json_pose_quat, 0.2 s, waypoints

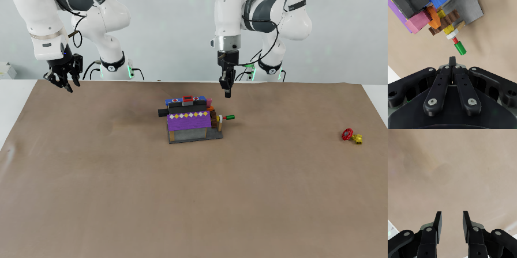R 441 -414 252, 0 -1 -100, 86 -51 1, 32. L 396 127 173, 42 8 -91, -83 44 -34, 0. Camera 1073 -34 853, -60 3 -80, 2 100 3
{"right": {"position": [0.441, -0.414, 0.252], "rotation": [0.004, 0.870, 0.493, -0.001], "gripper": 0.032}, "left": {"position": [0.396, 0.127, 0.173], "rotation": [0.202, -0.525, 0.823, -0.079], "gripper": 0.000}}

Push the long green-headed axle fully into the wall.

{"right": {"gripper": 0.031}, "left": {"position": [0.399, 0.165, 0.164], "rotation": [0.177, -0.601, 0.773, -0.102]}}
